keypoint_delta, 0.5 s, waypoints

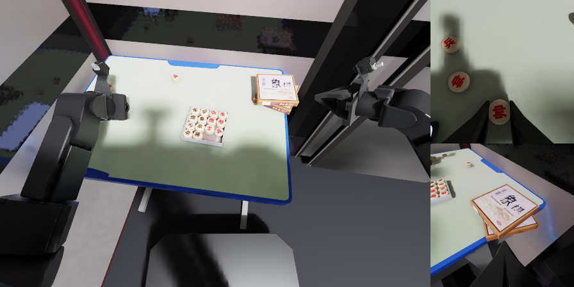R 273 373 358, -67 43 60, 67 0 75, 0. L -276 433 381, 3 75 66, 100 -1 -4, 24. Base. Camera 449, 0 86 51, 100 0 0

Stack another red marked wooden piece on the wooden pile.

R501501500500499501500499501 L573458558494501501506501501 B500500501
